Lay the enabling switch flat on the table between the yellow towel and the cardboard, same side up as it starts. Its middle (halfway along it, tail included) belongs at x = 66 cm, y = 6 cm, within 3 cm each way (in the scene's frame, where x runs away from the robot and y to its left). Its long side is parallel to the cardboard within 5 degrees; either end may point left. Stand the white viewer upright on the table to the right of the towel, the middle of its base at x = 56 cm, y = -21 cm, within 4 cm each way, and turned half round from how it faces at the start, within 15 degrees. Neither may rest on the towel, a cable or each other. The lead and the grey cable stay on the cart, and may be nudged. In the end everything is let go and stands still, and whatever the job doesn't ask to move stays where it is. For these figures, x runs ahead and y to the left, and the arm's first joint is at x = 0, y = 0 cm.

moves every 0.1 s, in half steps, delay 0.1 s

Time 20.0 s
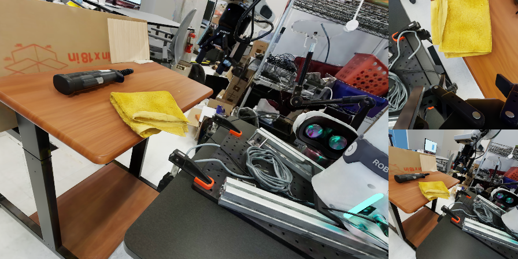C531 R524534386476594474443508582088e596397331

R602474502506520490500
R601474503506520490500
R601474503506520490500
R601476503506522490500
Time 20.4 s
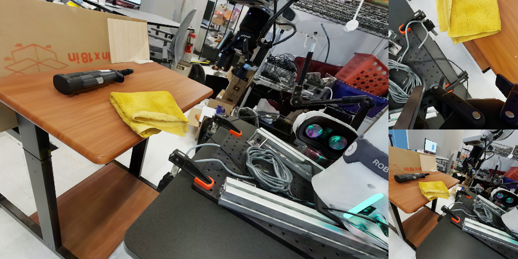C531 R536533385478595478451509587088e606396326

R600476501506522490500
R600474501504520491500
R602474500504520491500
R602474500501520489500
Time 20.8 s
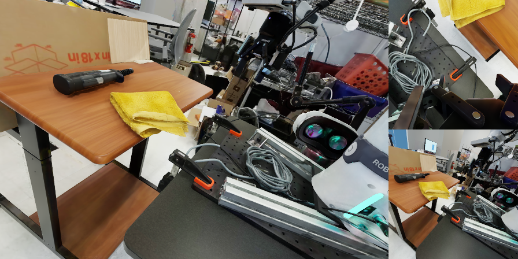C531 R550531385480596482462510592088e615396318

R604474500501522489500
R604474500501522489500
R604474502501522489500
R606474501501522487500
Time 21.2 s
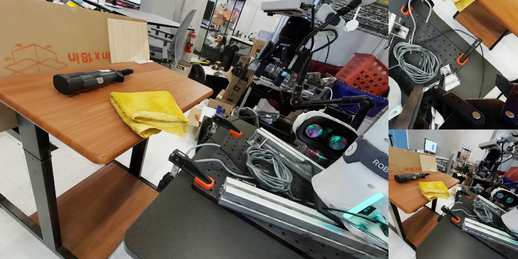C531 R564530384483597484474511596088e621398308

R606474501501522487500
R606474501501522487500
R608474501501522487500
R608474501501522487500
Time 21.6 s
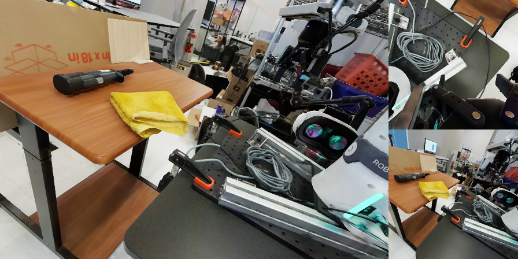C531 R580528383486598485487513598088e623401297

R611474502499522488500
R611476502498522486500
R613476502498522486500
R612478500496522487500
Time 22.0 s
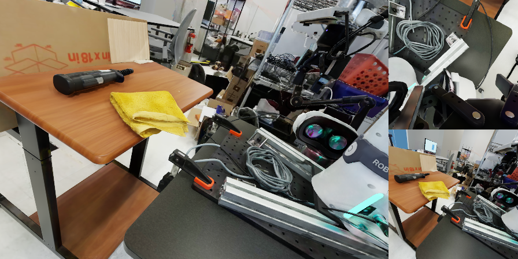C531 R592526383489598486498514599088e623403290

R614480499496522487500
R612486498496522487500
R605490497496522487500
R587492498495518489500
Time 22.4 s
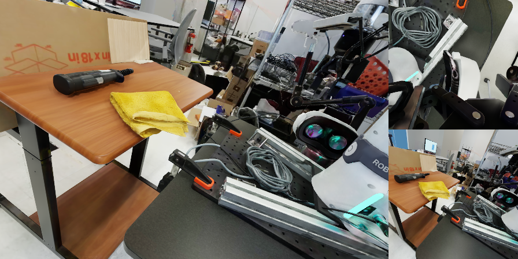C531 R607525382492599486511514598088e619404285

R574500498495514491500
R563506497495510491500
R559510496495508491500
R554512499495508491500
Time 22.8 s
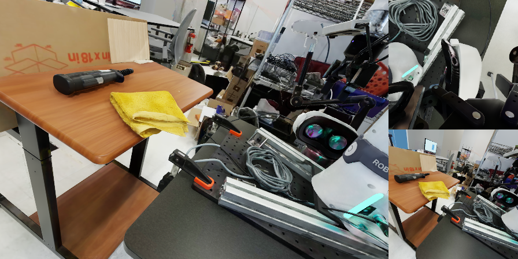C531 R614526380493599486517515597088e617404285

R549512503496506493500
R543508506496504493500
R538510508496502493500
R535514507498502494500
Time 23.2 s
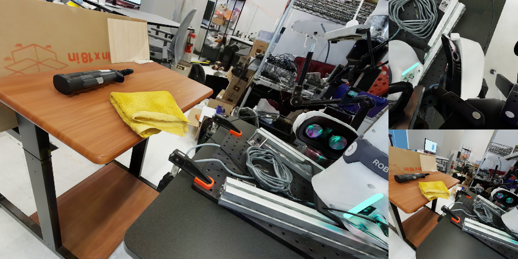C531 R616528380493599485520516597088e616404285

R535516507498502494500
R535518505498502494500
R533512507498502494500
R533506507498500494500
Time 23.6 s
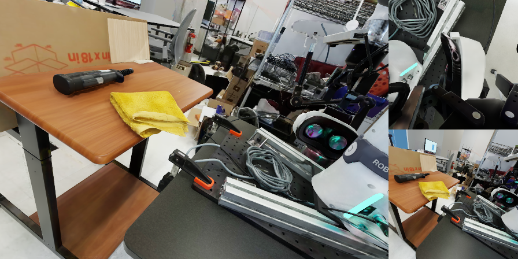C531 R616530379493599485520516597088e616403287

R532502510498500494500
R532500510498500494500
R532498510498500494500
R532498510498500494500
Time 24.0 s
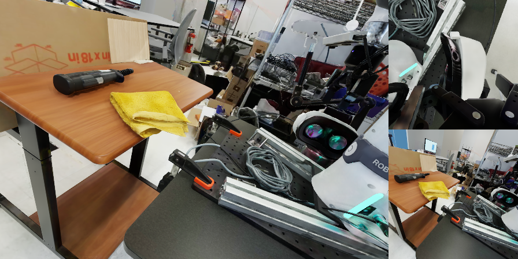C531 R617531379494599485520516597088e616403288

R527498509
R519496509
R513496509
R505496505
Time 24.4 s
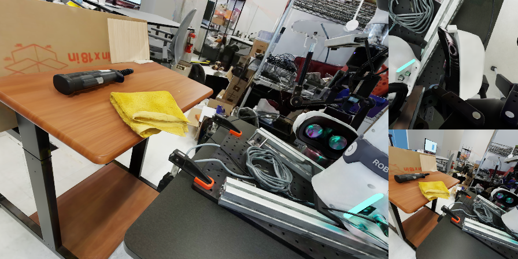C531 R620531380496599485522516596088e615402289

R502498501
hold
hold
hold
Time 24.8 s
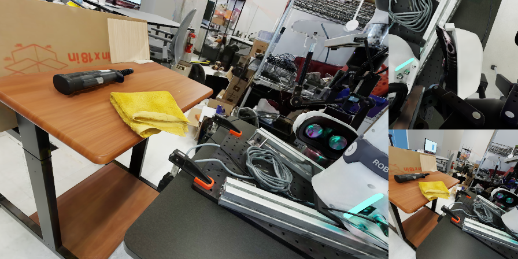C531 R621531381496599484522516596088e615401291

hold
hold
hold
hold
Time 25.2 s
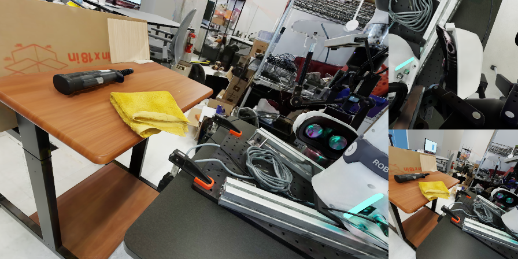C531 R621531381496599484521516596088e615401291

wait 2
R496514493
R493530490
R492554486
R492568488
R495562489
R498558492
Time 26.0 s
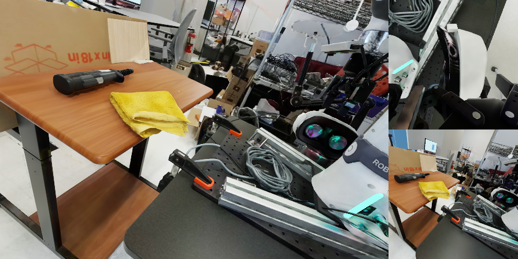C531 R619537379495599484520517596088e615400294

R501552496
R501548498
R501544496
R499538496
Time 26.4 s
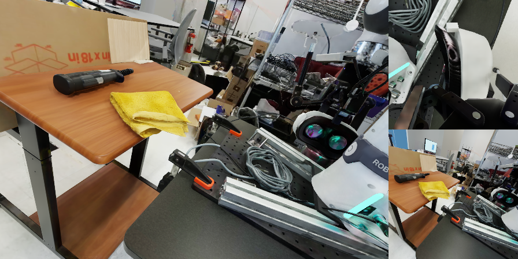C531 R620542378496599484521517596088e615398301

R497534497
R496532499e536500531
R492530500e542502530
R488530501
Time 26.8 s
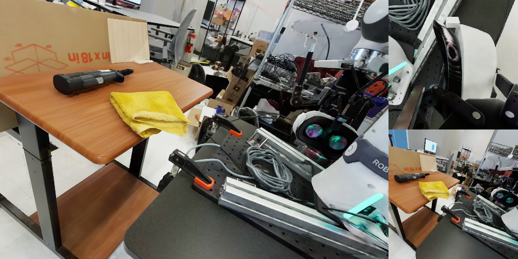C531 R621546377496598483520517597088e617398305

R486522502
R488518503e514500521
R490514503
R490510503
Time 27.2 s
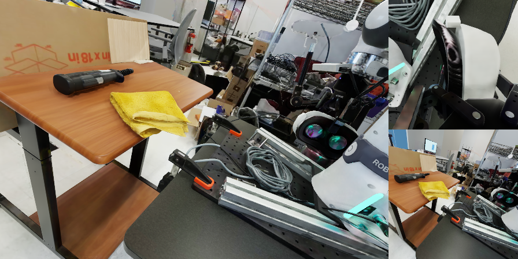C531 R621548377495598483519518597088e621398307

R491508505
R489508505
R490508503
R494506500
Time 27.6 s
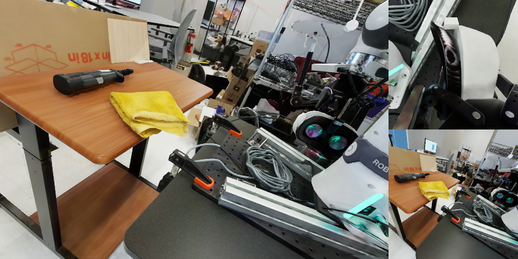C531 R620548377496599484520517596088e622398308

R498504499
hold
hold
hold
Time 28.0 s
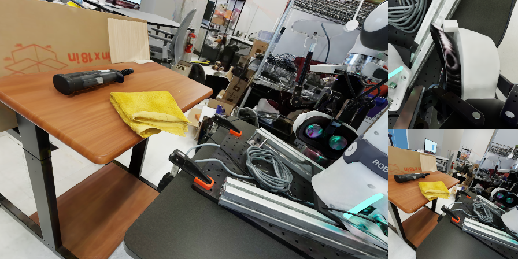C531 R619549377496599484521517596088e622398309

hold
R500498500500498500460
R500498500500498500460
R500498500500498500460
R499498498500500500460
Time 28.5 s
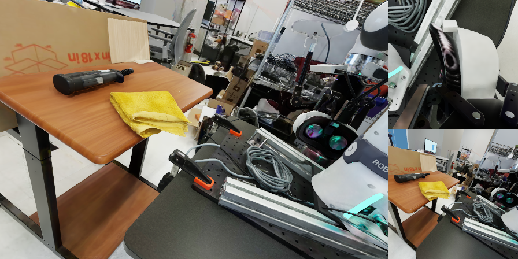C531 R619549377496599484521516596080e622398309

R499480498500498500460
R499462498500494500460
R498434499500492500490
R497408503502488501490
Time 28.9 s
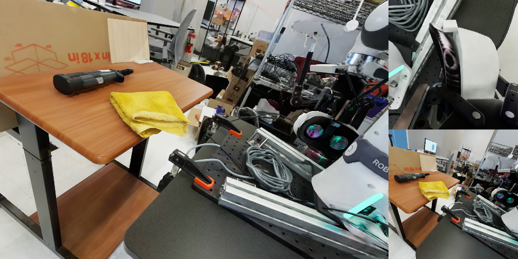C531 R619548376497598482519518596080e623399304

R493388510504482501490
R491378513506478500490
R473386516507466502490
R457396516505458503490e544550413
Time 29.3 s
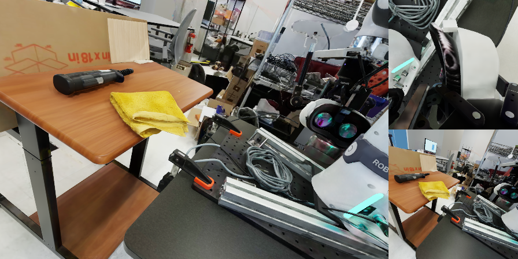C531 R618537377499598482511518598080e625403293

R434420517503450503490e548534457
R420440518501446504490
R416458519499444504490
R419466521497442503490
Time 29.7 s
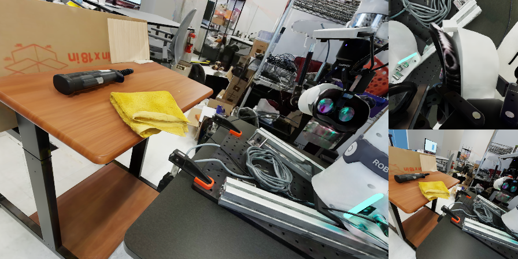C531 R607528379503599486484514598080e632407286

R421470522496442501490
R423472528496442499490
R422476532496442499490
R419478537496442499490
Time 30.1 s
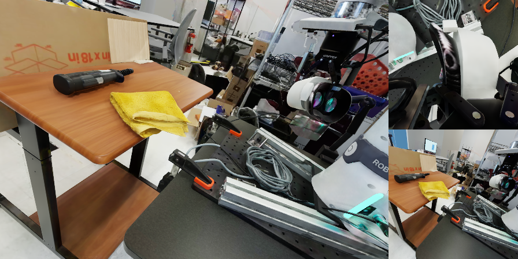C531 R596527381507599487456515589080e636406293

R418480542496444499490
R418482542496444499490
R419484544496442499490
R417484544498442499490
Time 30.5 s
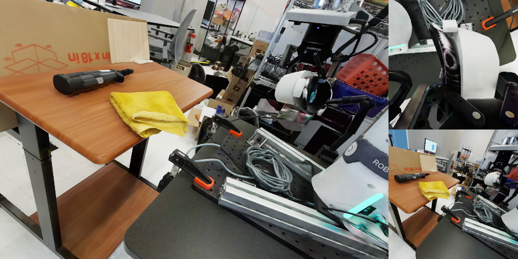C531 R585526384511599489433515572080e634402304

R417484546498442499490
R415484547498442499490
R415486547496442499490
R414486547496442499490
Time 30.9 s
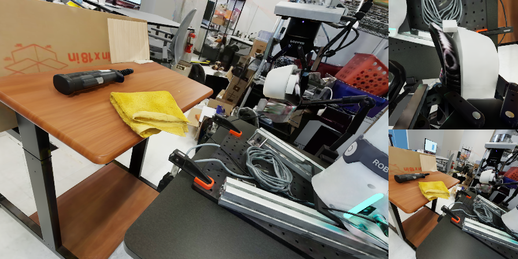C531 R574526389514599493415515550080e628399313

R414488547498442499490
R412488550498442499490
R412488550498442499490
R412488550498442499490
